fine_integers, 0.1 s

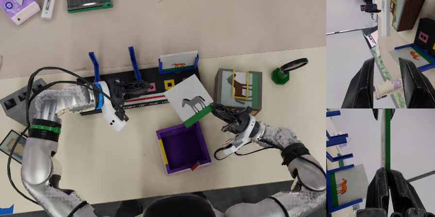R 291 -134 158, 51 82 27, -1 -31 95, 5. L 337 32 218, 17 -92 -36, -3 36 -93, 28. Camera 70 17 958, 28 -3 -96, -11 -99 0
29148,-13400,15751,6016,16155,22301,491,33673,3158,21822,-1812,24838,-16925,2771

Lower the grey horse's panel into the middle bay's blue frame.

29126,-11227,16484,5454,16366,23108,0,32916,3485,21558,-1630,24952,-17180,2900
